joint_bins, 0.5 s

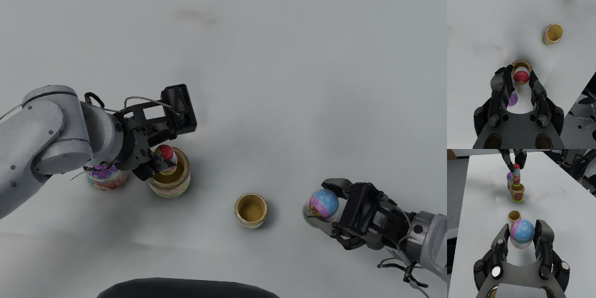R joints -63 -28 47 -97 -50 -41 -4, 409 -154 153, 32 88 -34, 94 -32 6, 51. L joints 28 -50 -27 -91 27 -26 -58, 469 94 150, 19 -49 -85, -93 -36 0, 30. Camera 128 -29 1240, 31 3 -95, 9 -100 0

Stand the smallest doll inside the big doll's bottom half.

128 128 128 128 128 128 128 64 135 123 133 139 141 124 142 31
